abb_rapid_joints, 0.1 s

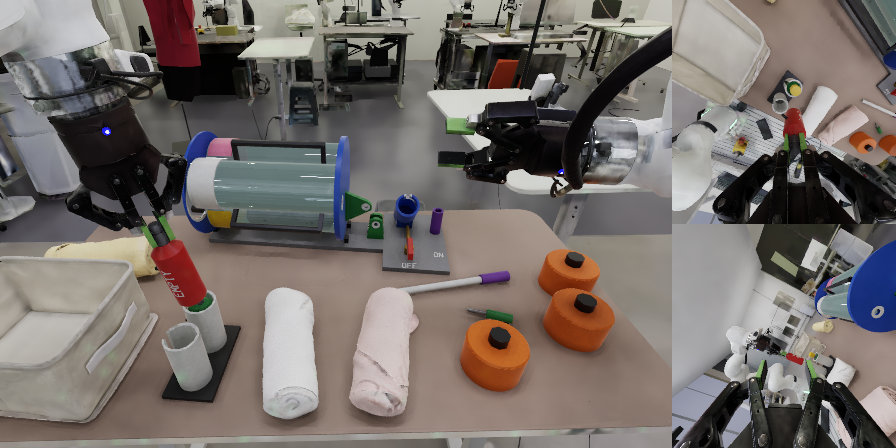R joints 45 -43 -40 -151 77 123 -53, 406 -192 359, 19 98 0, 44 -8 -90, 65. L joints -16 -42 -12 -137 -13 101 -62, 291 191 293, 5 -11 -99, 62 -78 12, 17. Camera -94 -39 568, 82 1 -57, 0 -100 -2
T_ROB_R: MoveAbsJ [45.0,-43.2,-39.8,-151.4,76.8,123.0,-53.2], vmax, fine, tool0;
T_ROB_R: g_MoveTo 64.8;
T_ROB_L: MoveAbsJ [-16.4,-42.2,-12.1,-137.0,-13.0,100.9,-62.5], vmax, fine, tool0;
T_ROB_L: g_MoveTo 17.0;

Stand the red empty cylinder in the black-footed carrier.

T_ROB_R: g_MoveTo 64.9;
T_ROB_L: MoveAbsJ [-14.7,-41.3,-14.5,-136.6,-11.0,97.8,-66.2], vmax, fine, tool0;
T_ROB_L: g_MoveTo 0.0;
